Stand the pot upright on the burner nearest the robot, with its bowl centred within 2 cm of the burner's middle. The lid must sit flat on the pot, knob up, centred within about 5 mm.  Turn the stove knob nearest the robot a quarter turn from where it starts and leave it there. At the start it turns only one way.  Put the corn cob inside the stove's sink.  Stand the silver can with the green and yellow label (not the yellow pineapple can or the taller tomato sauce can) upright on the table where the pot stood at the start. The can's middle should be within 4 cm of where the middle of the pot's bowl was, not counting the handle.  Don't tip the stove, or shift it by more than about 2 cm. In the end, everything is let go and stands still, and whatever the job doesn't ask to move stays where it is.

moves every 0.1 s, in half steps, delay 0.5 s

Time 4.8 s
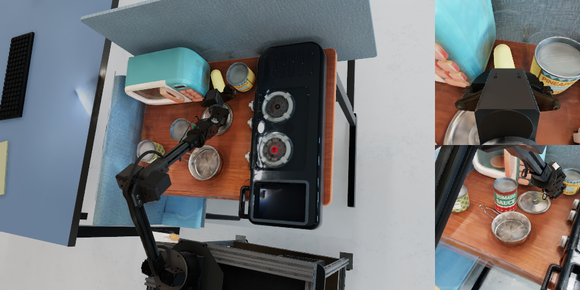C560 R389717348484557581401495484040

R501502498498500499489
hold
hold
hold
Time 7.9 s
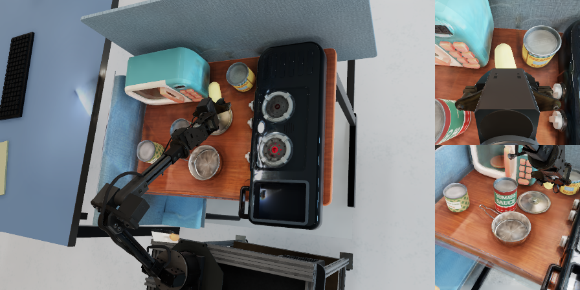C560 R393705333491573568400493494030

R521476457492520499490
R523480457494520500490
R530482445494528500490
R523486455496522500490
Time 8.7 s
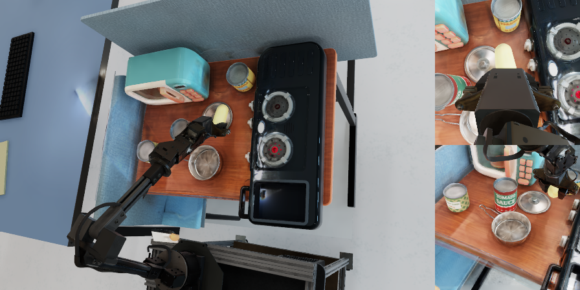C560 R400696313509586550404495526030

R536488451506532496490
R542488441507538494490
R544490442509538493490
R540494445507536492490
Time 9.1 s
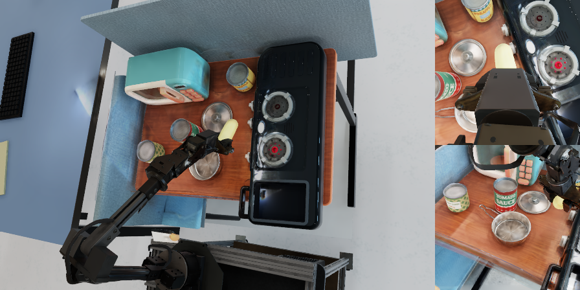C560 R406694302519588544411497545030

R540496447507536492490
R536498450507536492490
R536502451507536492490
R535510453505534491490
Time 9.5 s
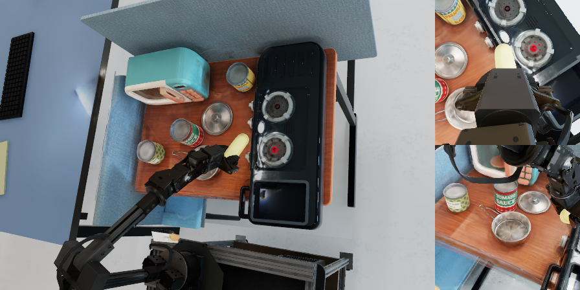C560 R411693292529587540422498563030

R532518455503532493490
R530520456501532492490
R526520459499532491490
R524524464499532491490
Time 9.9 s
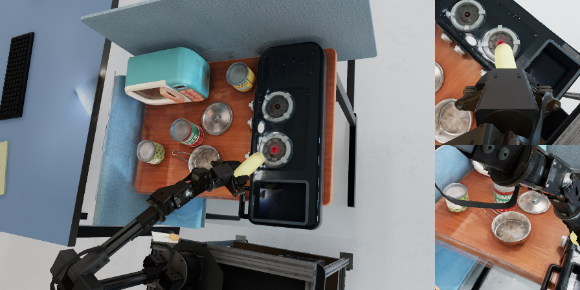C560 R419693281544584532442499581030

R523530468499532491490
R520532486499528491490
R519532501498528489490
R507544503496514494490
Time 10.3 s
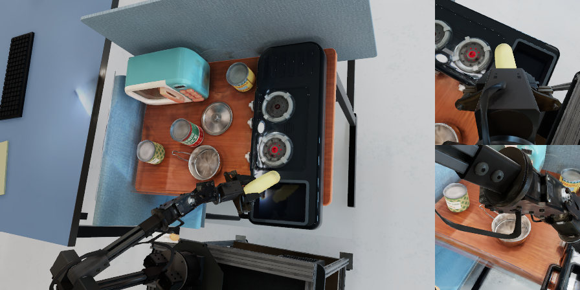C560 R425694272558578523464499593030

R493552506
R489550502494496504490
R487544499493496506490
R489534500494496504490
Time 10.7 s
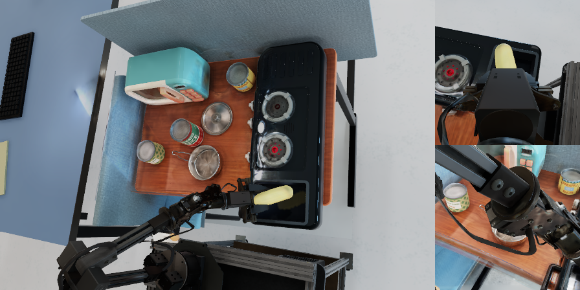C560 R431698266568573508489499599030

R491528501497496503490
R494526504
R492524503
R493524502
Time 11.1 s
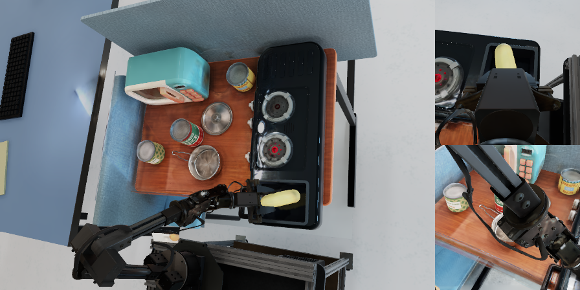C560 R432705266570571505494500600030

R493524502
R493524502
R493518502497498503514
R493512502497498503512
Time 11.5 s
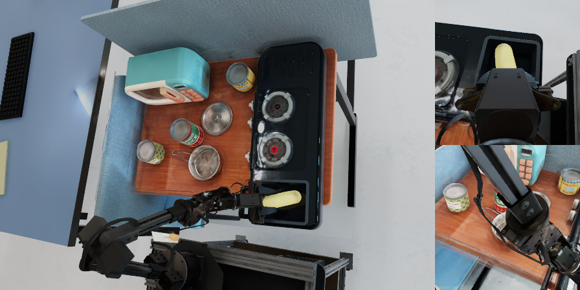C560 R432709266570571505493500600030

R495508502497498503508
R494506504
R494506504
R495508502
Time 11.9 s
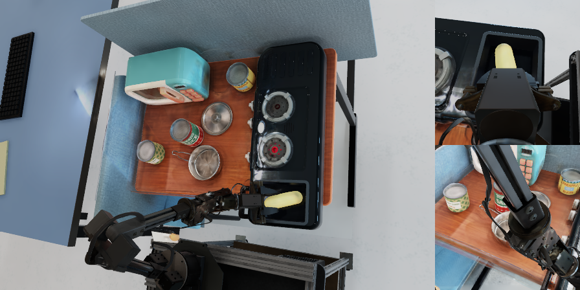C560 R432711266570571505493500600031

R497506503
R497504503
hold
hold
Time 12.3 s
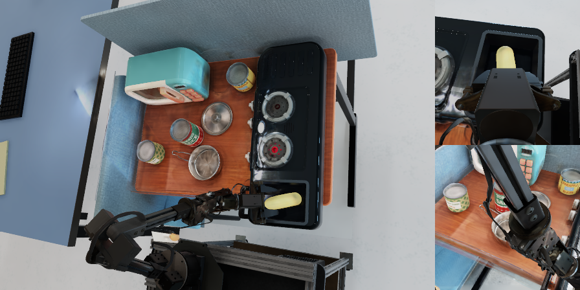C560 R432712266570571505493500600039

hold
hold
R491470501502498501500
R481440504
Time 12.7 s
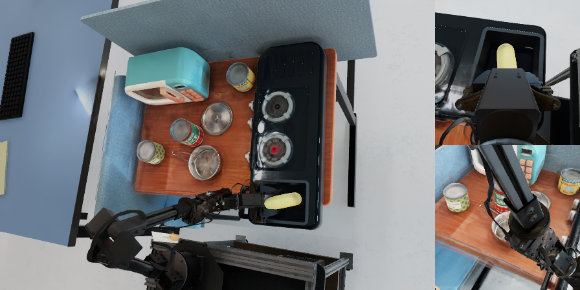C560 R431713266569572504492501600039

R487418512508500497500
R492414516508500495500
R487440527499504504500
R483464539491508512500
R474482557486510520500
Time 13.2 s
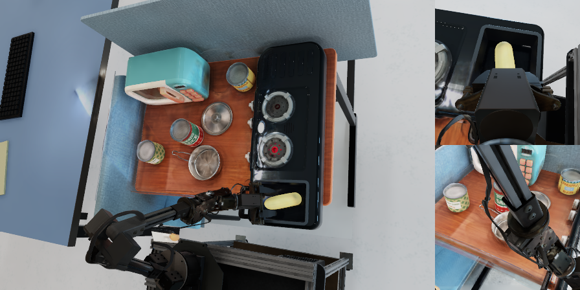C560 R430711265568573502492505600039

R467490564483510523500
R463498569480508524500
R462506567480508524500
R464514566480510524500
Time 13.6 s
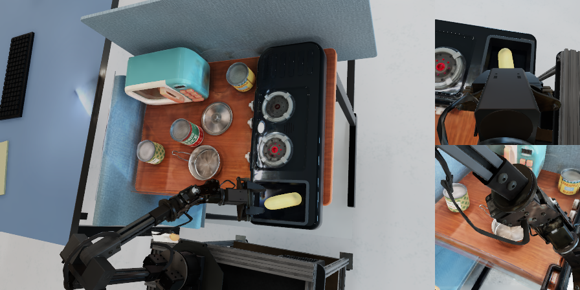C560 R426700267565576498495507600039

R465516564478510524500
R466524562477510526500
R469530559480510524500
R482522536486506514500
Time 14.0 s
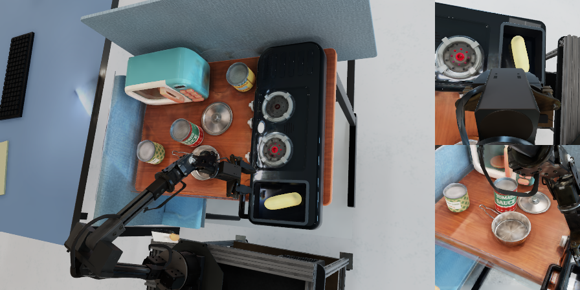C560 R420698278550585483502519598039

R488526525487506512500
R487528523485508516500
R491530524488506515500
R492524514490504509500
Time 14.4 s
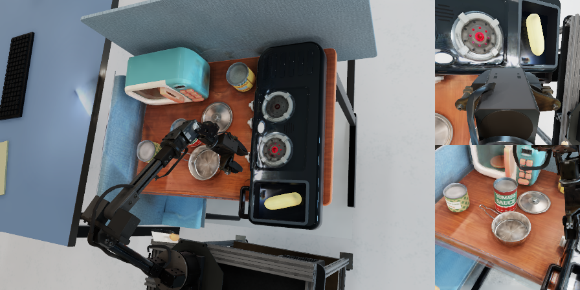C560 R413700290532589467505533594039

R500520504493506508500
R504518500493506508500
R507518498493504506500
R510516497493506506500
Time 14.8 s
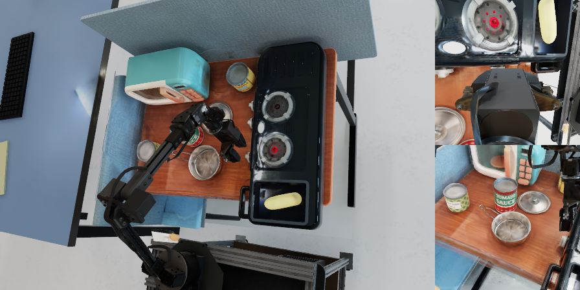C560 R411705296520588458506542591039

R510512497495506507500
R510512495495506507500
R513512494496508505500
R510508495497506503500
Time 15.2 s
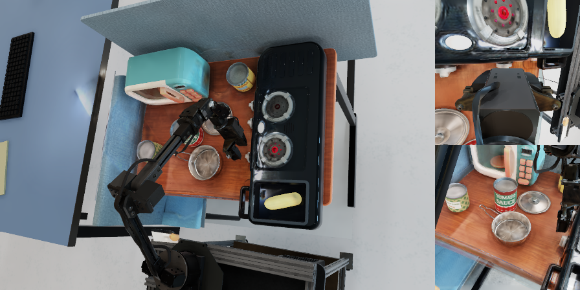C560 R409709298514587453505547588039

R510502495
R508498497
R507496498
R507496498
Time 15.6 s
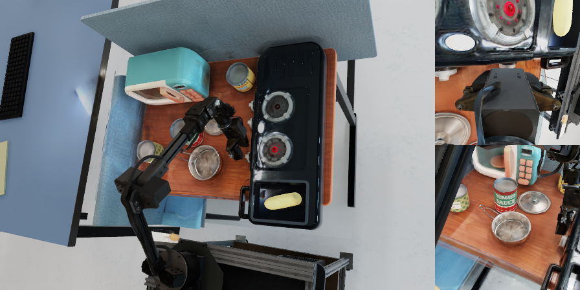C560 R409712298510586450504550586039

R505498498
R505500498
hold
hold
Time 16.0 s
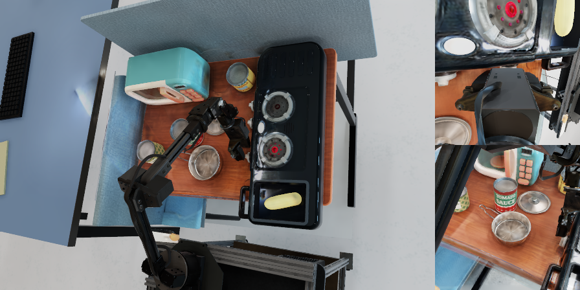C560 R410713297508585449505551586039

hold
R498512493
R497524486501502498500
R498528484
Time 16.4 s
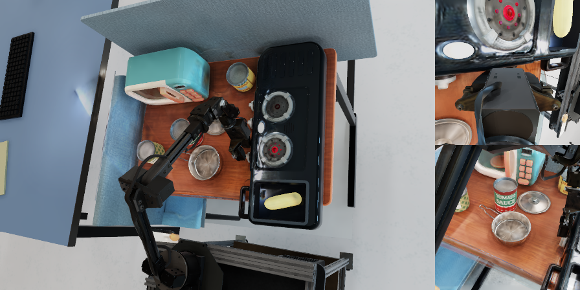C560 R411713297508585449505551586039

R500526483499500497500
R502514490500500496480
R500506494501500496480
R501504496501502498487
R501502498501502498492
R501502498501500498492
R501504498499500497492
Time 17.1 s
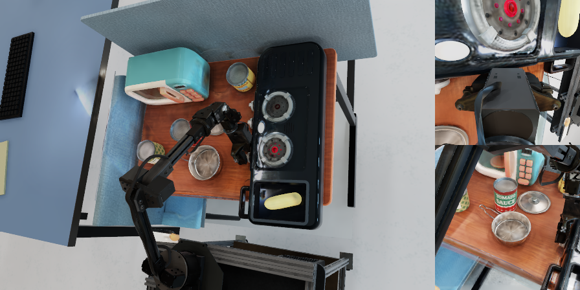C560 R410717295507586449505551586036

R500498500516502498490
R499492504534502496490
R499490504542500497490
R501492503544500497490
R502492501543500499490
R502490501541500499490
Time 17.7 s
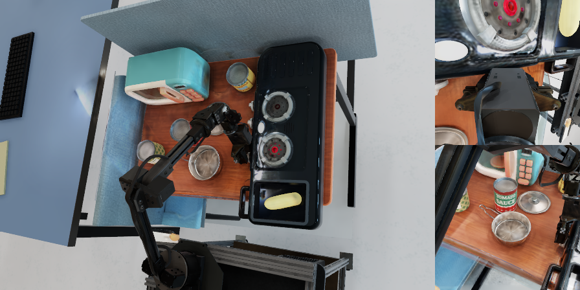C560 R410717295508587451505549587028

R500492500539502498490
R503492499539502498490
R503494499540502496490
R503494499540502496490
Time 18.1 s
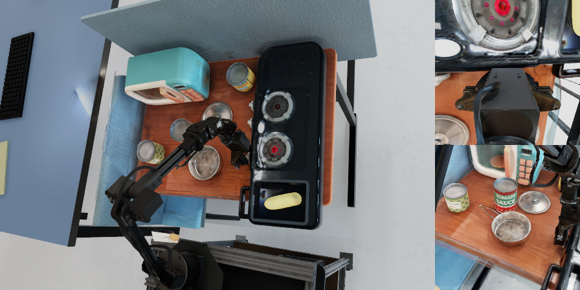C560 R410717295511596475506524597028

R501494496539502498490
R503492497539502498490
R503494497522502498515
R501498496504502500515
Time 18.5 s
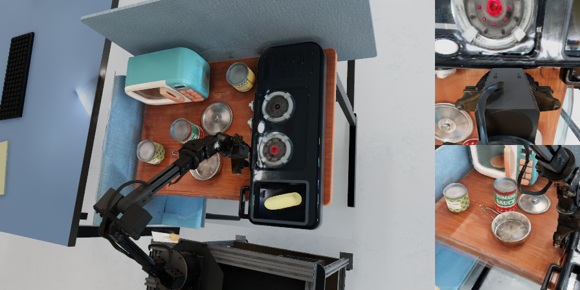C560 R410717295513599503506496600028

R501498498500500500512
R502496501
R501496503
R501496503
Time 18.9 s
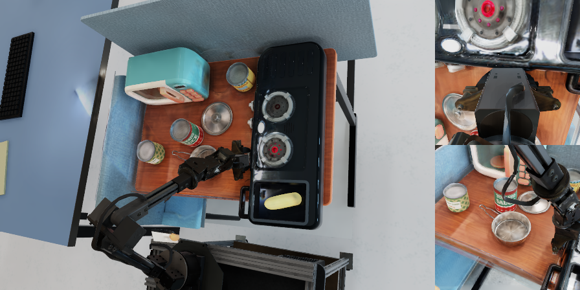C560 R410717295514595529506470595029

R501496503
R496496505484498502500
R493498506468498505500
R494498511461496502500
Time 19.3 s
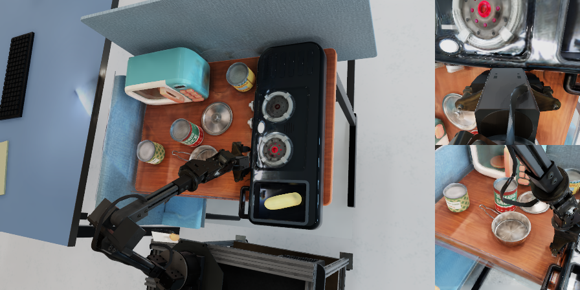C560 R410718295514595529506470595041

R496498511459494501500
R496502511459494501500
R495506509459496501500
R495510507459496501500
R495512507459496501500
R496514505459496501500
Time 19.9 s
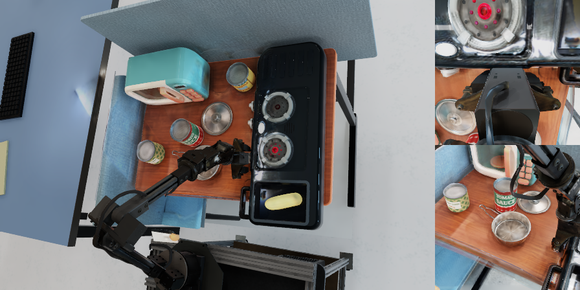C560 R410716294511599509509490599041

R496516505459496501500
R494514504474496501478
R494514504489496500478
R496506500496498499486
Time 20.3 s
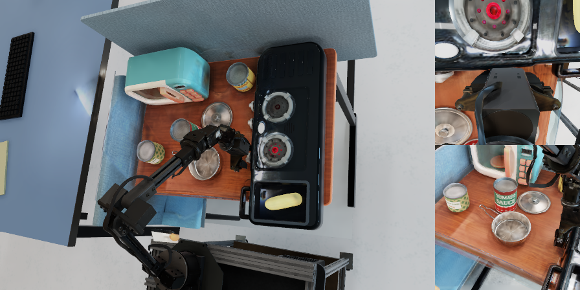C560 R410715294509598481509518598041

R497504501496498499491
R497504501496498499491
R497504503498498499491
R498502499516498498490
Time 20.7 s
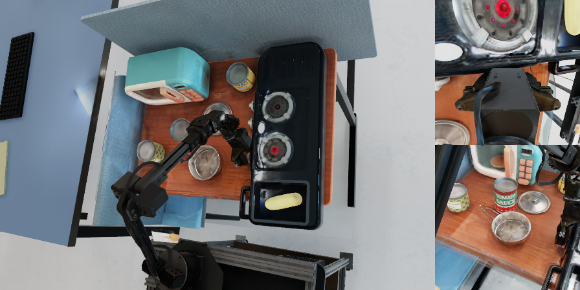C560 R410717295507592462507538592032

R501500498533498498490
R503496499544500497490
R504494500546502498490
R503494499546502498490
